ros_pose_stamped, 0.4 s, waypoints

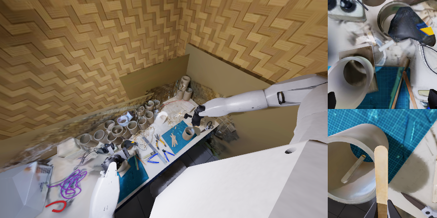R 318 -409 180, -5 8 -100, 53 -84 -10, 9. L 442 213 229, 42 0 -91, 0 -100 0, 89. Base. Head -35 55. Camera 184 14 944, 46 -33 -82, -58 -81 0
right_pose: {position: {x: 0.3176, y: -0.4092, z: 0.1796}, orientation: {x: -0.960, y: -0.275, z: 0.014, w: 0.048}}
right_gripper: {position: 0.0089}
left_pose: {position: {x: 0.4425, y: 0.2127, z: 0.2286}, orientation: {x: -0.977, y: 0.000, z: -0.212, w: 0.001}}
left_gripper: {position: 0.0888}
base: {forward: 0.0000, left: 0.0000, turn_left: 0.000}
head: {pan: -0.614, tilt: 0.969}

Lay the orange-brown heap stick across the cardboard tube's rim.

right_pose: {position: {x: 0.3062, y: -0.3784, z: 0.1771}, orientation: {x: -0.959, y: -0.279, z: 0.013, w: 0.049}}
right_gripper: {position: 0.0064}
left_pose: {position: {x: 0.4425, y: 0.2127, z: 0.2287}, orientation: {x: -0.977, y: 0.000, z: -0.213, w: 0.000}}
base: {forward: 0.0000, left: 0.0000, turn_left: 0.001}
head: {pan: -0.614, tilt: 0.971}
